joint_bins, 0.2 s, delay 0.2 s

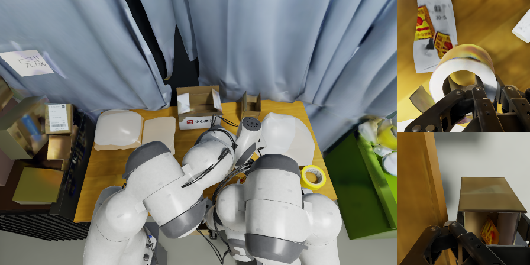R joints 97 19 -19 -174 -3 199 -8, 82 -22 -24, 10 9 -99, -100 1 -10, 67. L joints 88 -26 -142 -123 -26 141 -6, 333 -149 83, 0 1 -100, 53 85 1, 18. Camera -120 28 1127, 51 0 -86, 1 -100 0

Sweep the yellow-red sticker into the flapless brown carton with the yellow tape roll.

128 128 128 128 128 128 128 193 132 130 122 127 132 130 121 1
